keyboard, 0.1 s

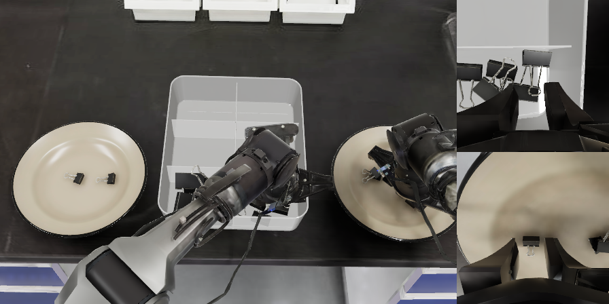R 321 811 422, 29 95 13, -65 10 75, 27. L 101 812 424, 21 95 24, 98 -20 -5, 23. Camera 853, 1 84 53, 100 -1 0

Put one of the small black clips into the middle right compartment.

R> r1 x7
